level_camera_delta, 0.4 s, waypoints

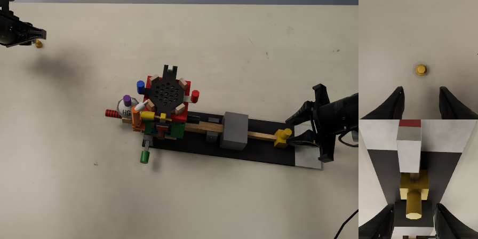R 252 632 286, -55 83 6, -12 -1 -99, 43. L -374 631 537, 4 87 49, 100 0 -8, 37. Camera 705, 1 90 44, 100 -1 0

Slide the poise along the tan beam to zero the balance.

R491514502502500500501 L500500500500500500501
